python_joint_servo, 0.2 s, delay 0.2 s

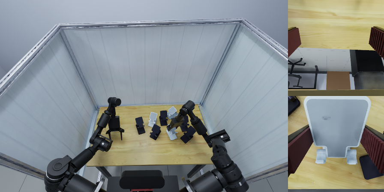R joints -60 64 93 -112 47 121 25, 468 -264 92, 15 6 -99, 32 -95 -1, 63. L joints 19 100 -105 -48 -25 139 -48, 376 233 79, -59 -5 -81, 9 -100 0, 86. Camera -126 -11 1244, 65 0 -76, -2 -100 -1
right.servo_j([-1.045, 1.113, 1.628, -1.954, 0.819, 2.117, 0.438])
right.gripper.move(0.063)
left.servo_j([0.328, 1.750, -1.832, -0.829, -0.434, 2.430, -0.831])
left.gripper.move(0.086)

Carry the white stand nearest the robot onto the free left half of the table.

right.servo_j([-0.967, 1.107, 1.642, -1.947, 0.844, 2.199, 0.453])
right.gripper.move(0.056)
